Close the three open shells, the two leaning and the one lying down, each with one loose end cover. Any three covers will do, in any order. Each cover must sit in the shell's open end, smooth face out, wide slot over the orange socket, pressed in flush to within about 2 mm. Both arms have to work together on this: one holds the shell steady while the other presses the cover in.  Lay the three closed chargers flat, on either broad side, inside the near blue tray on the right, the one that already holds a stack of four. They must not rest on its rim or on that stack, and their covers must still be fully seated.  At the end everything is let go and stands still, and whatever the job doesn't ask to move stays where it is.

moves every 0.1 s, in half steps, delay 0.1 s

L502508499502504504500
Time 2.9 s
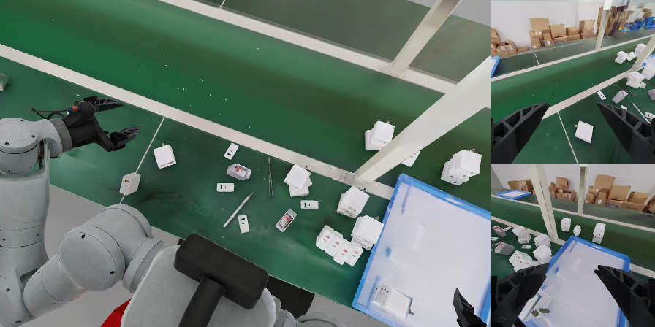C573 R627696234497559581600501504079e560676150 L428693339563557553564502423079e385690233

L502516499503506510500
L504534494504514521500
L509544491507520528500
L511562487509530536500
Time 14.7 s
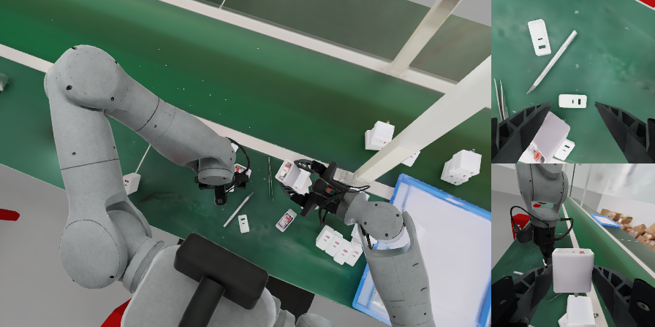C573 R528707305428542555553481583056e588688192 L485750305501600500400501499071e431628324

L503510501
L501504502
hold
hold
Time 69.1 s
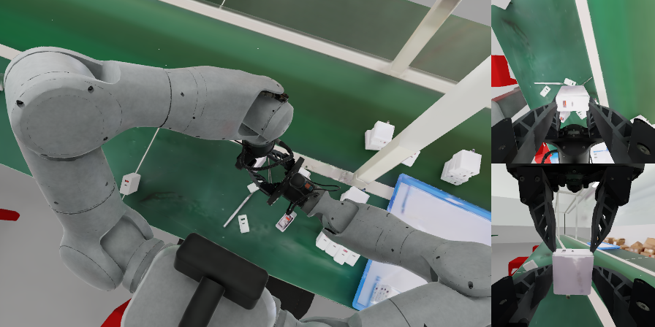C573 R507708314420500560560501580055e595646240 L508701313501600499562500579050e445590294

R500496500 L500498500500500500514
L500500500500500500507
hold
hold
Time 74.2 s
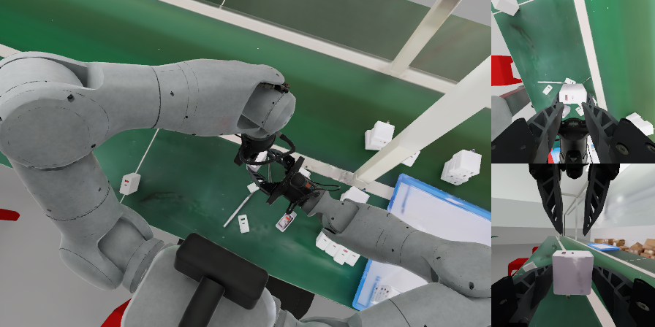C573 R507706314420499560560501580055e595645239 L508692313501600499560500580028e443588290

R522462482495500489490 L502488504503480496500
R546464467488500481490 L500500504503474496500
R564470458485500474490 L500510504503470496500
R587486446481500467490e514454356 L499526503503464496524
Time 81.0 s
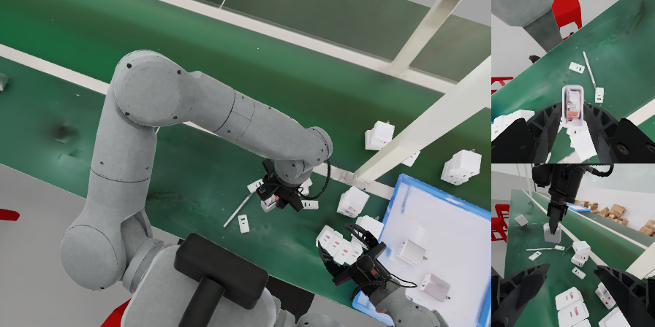C573 R552715268451539578582490556077e585624173 L519721290485597482446507584028e464613313

R383512544527502535500 Le492512511
R398522543523502531500
R426526536515500521500
R445526528510500515500
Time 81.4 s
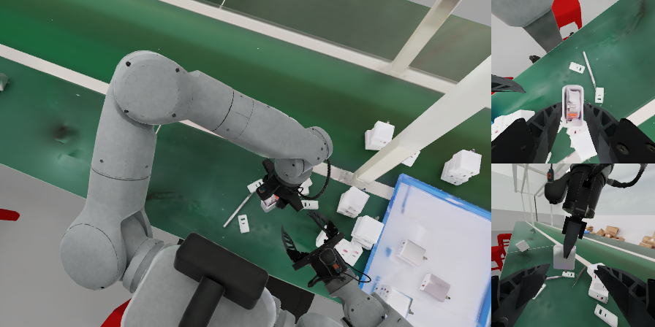C573 R531718277447512584584497554077e594649178 L519721290485597482446507584028e463615314

R471520522504500507500
R481516516
R493508508
R497502504 Le495508507
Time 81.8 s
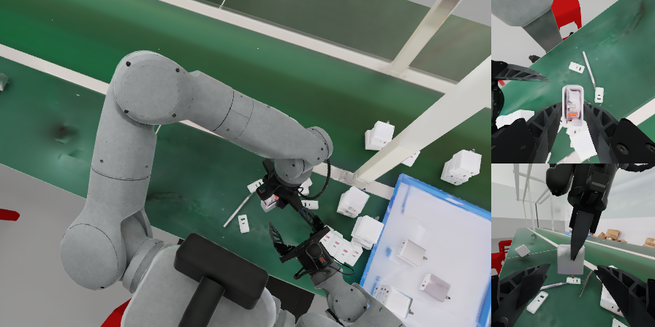C573 R525721281446508584584500554077e595660181 L519721290485597482446507584028e463615314

Le495508507
hold
hold
hold
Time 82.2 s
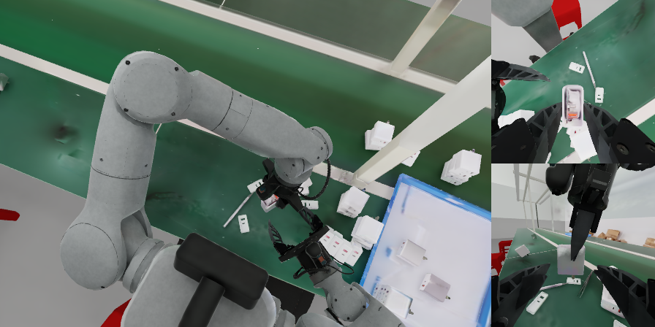C573 R525721281446507584584500554077e595662181 L519721290485597482446507584028e463616315

R492502511
R483504520501500502500
R476502528
R474502533
R475500535
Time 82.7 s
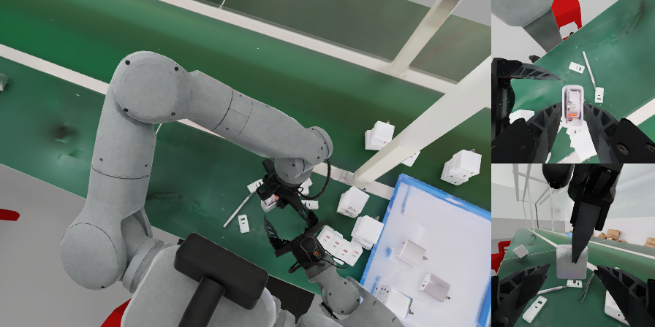C573 R521723285446507584584500554077e594666183 L519721290485597482446507584028e463616315

R479498533
R487498523501500502460 Le493512508
R492498515501500502460 Le494512510
R496500506500500500460
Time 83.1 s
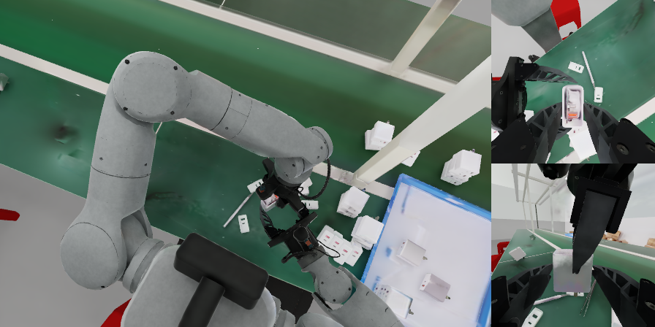C573 R518722291446507584584501554060e594672186 L519721291484597483446506584028e462617316

R499500503500500500460 L501498497
R499500503500500500460 L502498495
R499500503500500500460 L502498495
L502498495497502499518
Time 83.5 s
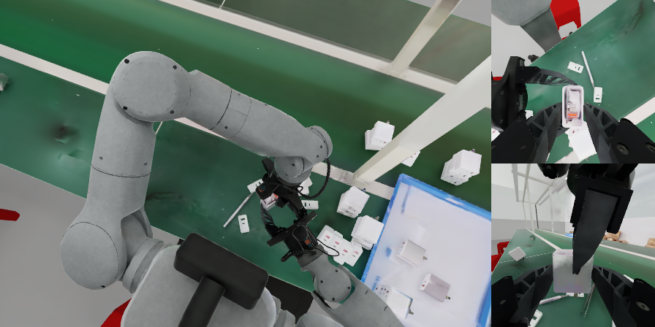C573 R518723291446506584584501554055e594672186 L519721291484597483446506584028e462617316

L502498495497502499518
L502498495499500498515
hold
hold
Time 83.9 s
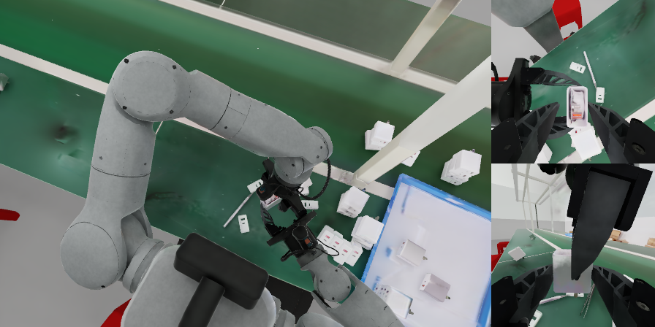C573 R518723291446507584584501554055e594673187 L519720290485597482446507584045e462617316

hold
hold
L501494502
L502488504
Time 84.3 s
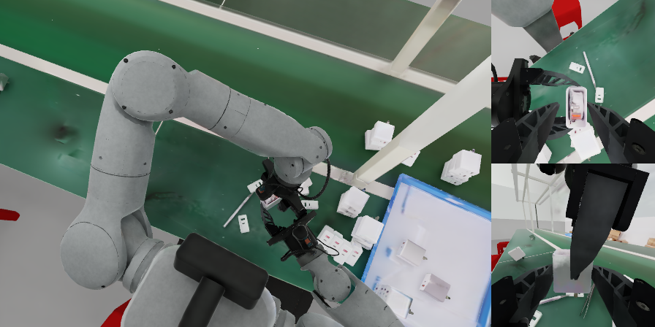C573 R518723292446507584584501554055e594673187 L519720290485597482446507584045e462617316

L505474506
L507462510
L510442511
L508428512e480478492
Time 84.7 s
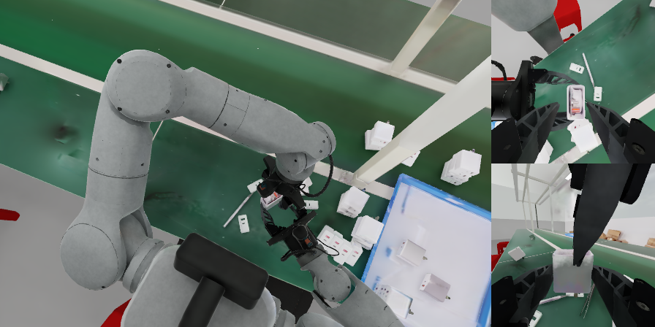C573 R518723292446507584584501554055e594672186 L520715291484597482446507584045e461614315

R502496490 L507442514e478490500
R502494479 L504464512503500496500
R511486465 L494508514504502495500
R520482456 L489538517506502495500
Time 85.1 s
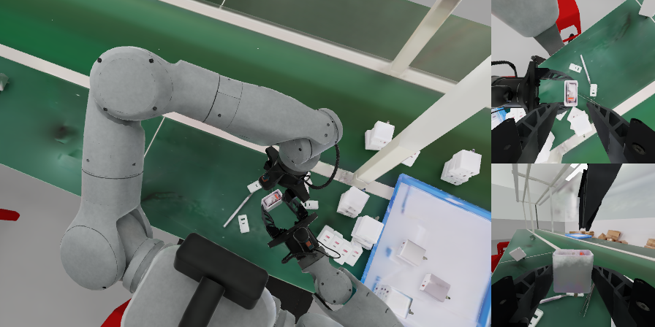C573 R518721289446506584584500554055e594670185 L520706294486598484447506584045e457613315

R536476461 L480586517504502495500e480568544
R548474466 L473616523505502493500e478590549
R555476485 L468630521504502491500
R555478501500500496490 L464628525507502492500
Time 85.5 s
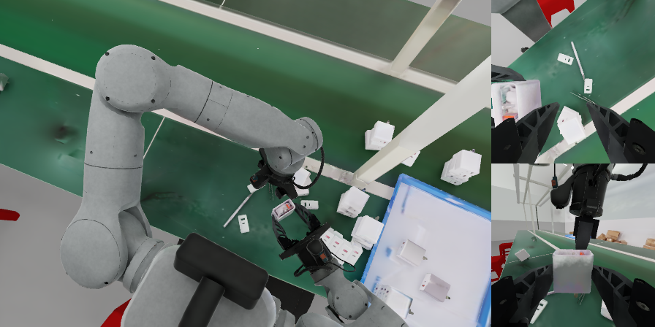C573 R526717282446506584584502554055e595659181 L518723300492599491449503586045e453624322

R542484512 L461618525508502494500
R531490513 L463608524508502494500
R514496506 L471584517505500493500e496524505
R505500502 L475568513503500496500e507504501
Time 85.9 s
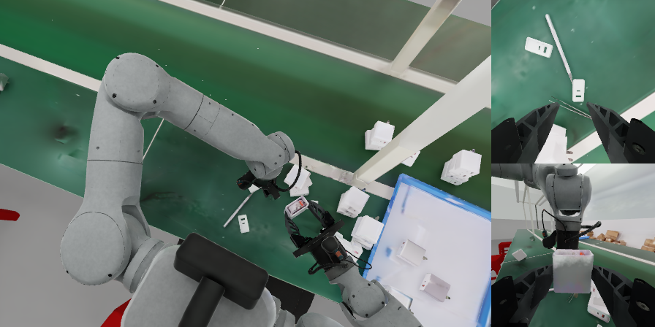C573 R533714284446507584584500554055e594653179 L512745306499600498450501587045e448638327

L484542513
L491526505
L497512499e513488495
L497506499e513484495
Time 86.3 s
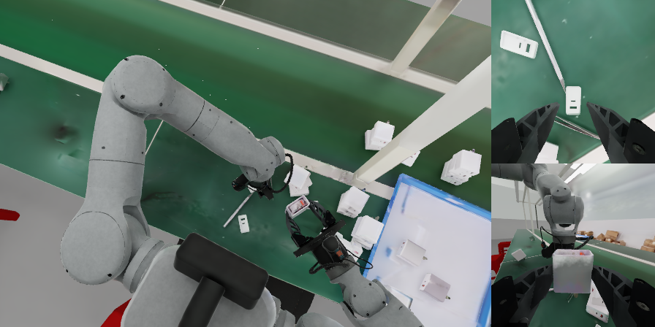C573 R533714284446507584584500554055e594653179 L509753308500600499451500587045e449639327

L497500504
hold
hold
hold
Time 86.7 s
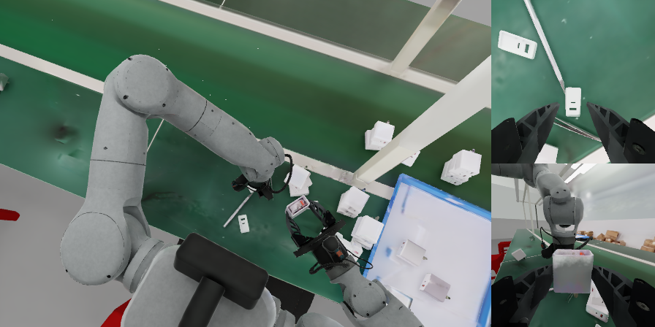C573 R533714284446507584584500554055e594653179 L509753308499600500451500587045e450637326

L500500500504500494495
L502500499506500490495
L499500498509500482500e486482498
L500500500514500475500e480478497
L491500500519500468500
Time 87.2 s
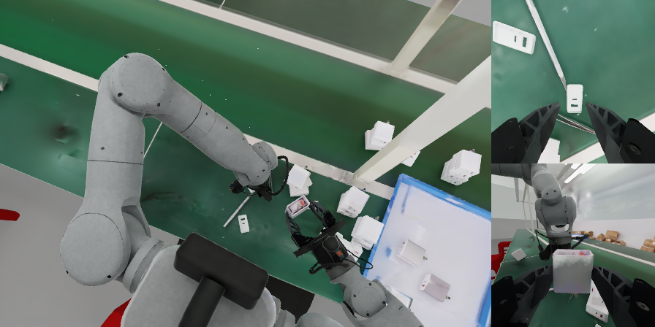C573 R533714284446507584584500554055e594653179 L511753309511599506450500587040e448636326

L493500495523500461500
L491502491522500460500
L489504488522502460500e482518505
L486506489517500467500e504516503
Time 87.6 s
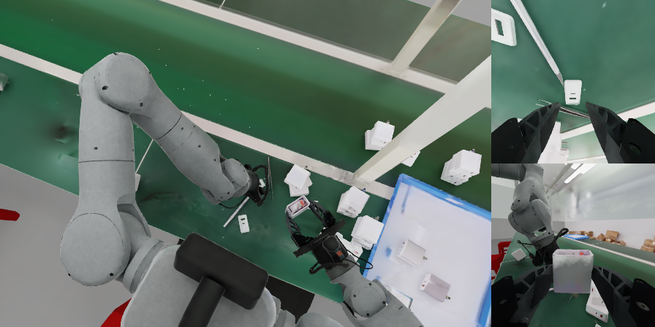C573 R533714284446507584584500554055e594653179 L512752310540589523451500587040e441637327

L484508490514500475500
L488506495510500484500
L489508492504500491500
L496504497504500494500e521500501
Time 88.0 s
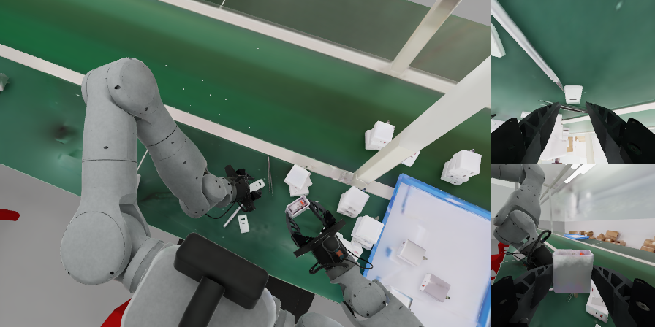C573 R533714284446507584584500554055e594653179 L511752309555578531451500587040e441641328

L496504497e521494498
hold
hold
hold
